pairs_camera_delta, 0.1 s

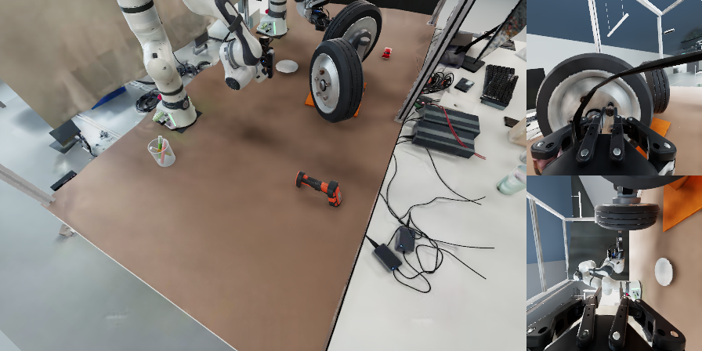R 36 -641 1158, 47 -74 49, 2 56 83, 40. L 383 -800 1296, 42 75 -52, -90 42 -11, 20. Camera 863, -2 -56 -83

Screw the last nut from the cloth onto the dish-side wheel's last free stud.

R: grip=+1 | L: position x=+0 y=+0 z=+1 rotation rx=+0.2 ry=+0.4 rz=-0.3 grip=-20
